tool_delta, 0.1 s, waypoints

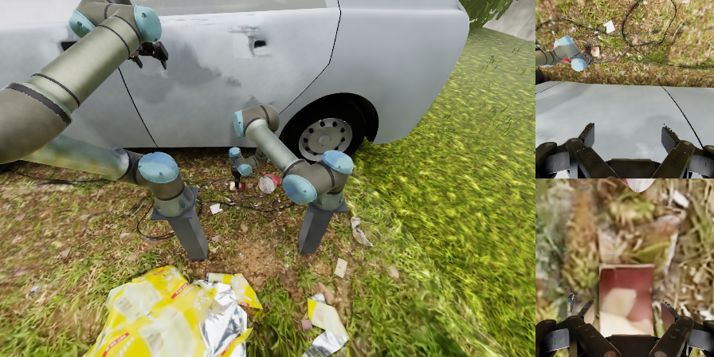R -180 1205 1037, 0 100 -1, 2 -1 -100, 88. L -446 348 911, -3 89 45, -100 0 -7, 88. Camera 1248, 2 74 67, 100 -3 0

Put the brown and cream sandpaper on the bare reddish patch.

R498499504501500502500
